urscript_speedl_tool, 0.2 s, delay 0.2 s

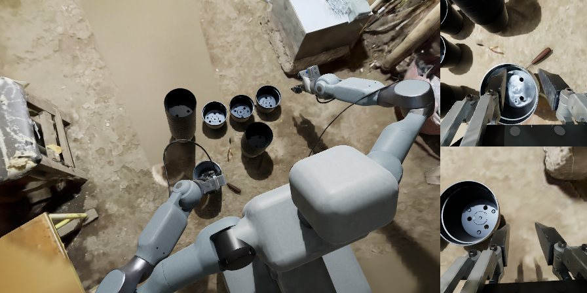R 404 1310 713, -20 88 43, 91 1 41, 34. L 0 1210 208, 38 86 34, 32 22 -92, 41. Camera 1502, 0 96 28, 100 0 0

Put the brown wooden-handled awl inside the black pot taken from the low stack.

speedl(in_tool([0.000, 0.000, 0.000, 0.00, 0.00, 0.00]), a=5) # right
rq_move(170) # right
speedl(in_tool([-0.015, 0.045, 0.122, -0.24, -0.27, 0.49]), a=5) # left
rq_move(154) # left
